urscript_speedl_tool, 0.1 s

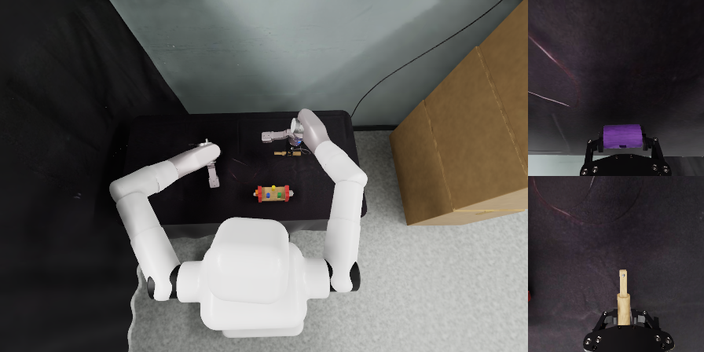R 121 1137 540, -18 98 1, 1 -1 100, 18. L -241 1139 533, -9 91 40, -98 -1 -21, 54. Camera 1189, 1 94 35, 100 -1 0

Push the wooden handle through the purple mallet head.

speedl(in_tool([-0.004, -0.010, 0.016, 0.00, 0.00, 0.00]), a=5) # right
rq_move(255) # right
speedl(in_tool([0.012, -0.004, 0.016, 0.00, 0.00, 0.00]), a=5) # left
rq_move(208) # left
